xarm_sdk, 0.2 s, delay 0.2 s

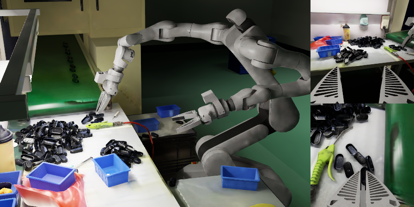R 706 -107 43, 43 4 -90, 35 -93 12, 12. L 349 260 101, 94 0 -33, 0 -100 0, 119. Camera 603 1720 740, -10 -93 -34, -99 11 0
right.set_servo_cartesian([706.5, -107.4, 42.9, 172.1, -24.5, 23.7])
right.set_gripper_position(87)
left.set_servo_cartesian([348.6, 260.4, 101.1, -179.4, -70.8, -0.5])
left.set_gripper_position(844)

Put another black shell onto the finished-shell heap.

right.set_servo_cartesian([705.8, -103.1, 21.6, 172.4, -24.1, 23.8])
right.set_gripper_position(105)
